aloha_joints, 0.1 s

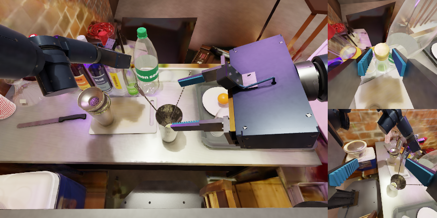R joints 67 78 118 113 -116 -36 67, 314 -29 387, 15 87 -48, 98 -17 0, 91. L joints -64 114 83 -114 -132 -22 -56, 642 161 219, 69 -29 -67, -39 -92 0, 37. Torso joints 557. Base. Head 0 57. Camera 153 3 618, 54 1 -84, -1 -100 -1
[-1.114, 1.989, 1.453, -1.990, -2.305, -0.381, -0.979, 0.40, 1.177, 1.359, 2.059, 1.977, -2.019, -0.623, 1.171, 0.99, 0.557, 0.000, 0.000, 0.000, 0.000, 1.001]

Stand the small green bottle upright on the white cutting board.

[-1.104, 1.974, 1.439, -1.981, -2.343, -0.360, -0.921, 0.40, 1.177, 1.359, 2.059, 1.977, -2.019, -0.623, 1.171, 1.00, 0.557, 0.000, 0.000, 0.000, -0.001, 0.999]
